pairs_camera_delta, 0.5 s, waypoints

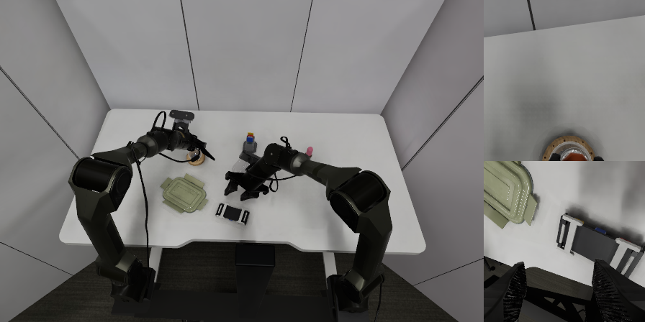R -21 104 897, -55 54 64, 84 36 41, 49. L -176 -71 1009, 18 -4 98, 96 23 -17, 20. Camera 910, 0 -56 -83

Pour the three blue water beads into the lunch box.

R: position x=-5 y=-31 z=-16 rotation rx=-14.7 ry=+3.6 rz=+19.9 grip=-1 | L: position x=+0 y=+0 z=+0 rotation rx=+0.0 ry=+0.0 rz=-0.1 grip=-12
